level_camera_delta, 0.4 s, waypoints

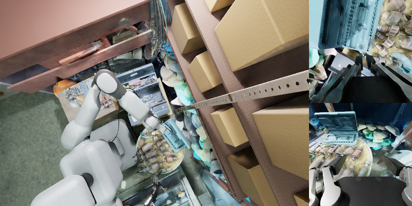R 90 1096 -469, 61 58 55, 65 3 -76, 100. L 46 1131 -98, 21 97 -15, -61 1 -79, 10. Camera 1230, 0 100 8, 100 0 0

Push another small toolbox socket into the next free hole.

L537532422501527502493
